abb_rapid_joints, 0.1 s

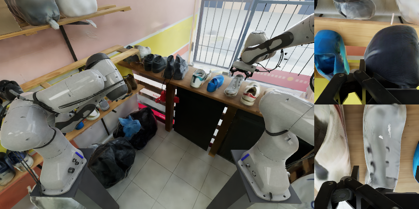R joints 122 -33 -130 -117 -45 141 54, 619 -584 120, 16 -7 -99, 57 82 3, 89. L joints -61 73 51 -158 -147 135 56, 257 715 -59, 25 34 -90, -84 54 -3, 68. Camera -331 -22 720, 74 5 -67, 3 -100 -4
T_ROB_R: MoveAbsJ [122.2,-33.0,-130.1,-116.7,-44.6,141.0,53.8], vmax, fine, tool0;
T_ROB_R: g_MoveTo 88.7;
T_ROB_L: MoveAbsJ [-61.3,73.4,50.6,-157.7,-147.1,134.8,55.9], vmax, fine, tool0;
T_ROB_L: g_MoveTo 67.7;

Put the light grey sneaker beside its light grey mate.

T_ROB_R: g_MoveTo 88.8;
T_ROB_L: MoveAbsJ [-59.0,76.1,50.9,-157.2,-148.9,131.5,58.6], vmax, fine, tool0;
T_ROB_L: g_MoveTo 43.0;
